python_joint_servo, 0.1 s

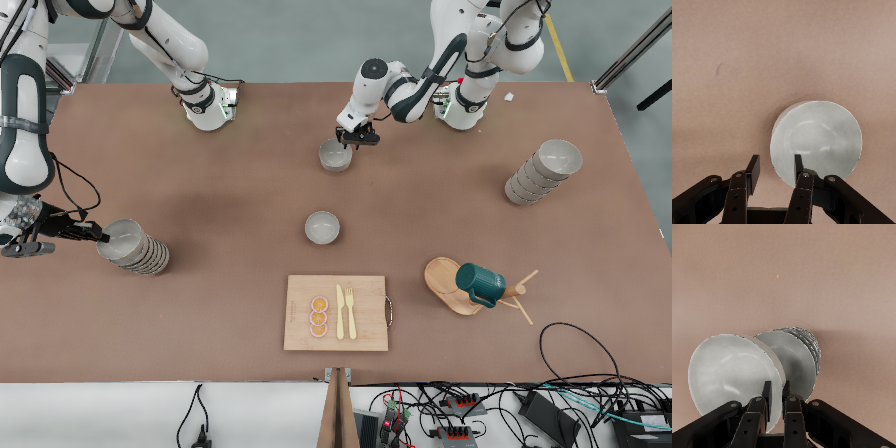R joints -25 18 7 -101 15 115 -27, 608 -660 233, 2 27 -96, 4 -96 -27, 15. L joints -40 9 -26 -142 1 156 -67, 202 58 95, -1 -14 -99, 2 -99 14, 41. Camera 875 6 1047, -35 0 -94, 0 100 0
right.servo_j([-0.438, 0.311, 0.124, -1.770, 0.266, 2.013, -0.465])
right.gripper.move(0.015)
left.servo_j([-0.694, 0.152, -0.447, -2.474, 0.025, 2.726, -1.166])
left.gripper.move(0.041)

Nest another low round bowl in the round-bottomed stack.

right.servo_j([-0.448, 0.378, 0.116, -1.676, 0.257, 1.972, -0.474])
right.gripper.move(0.000)
left.servo_j([-0.699, 0.161, -0.436, -2.473, 0.049, 2.746, -1.186])
left.gripper.move(0.042)
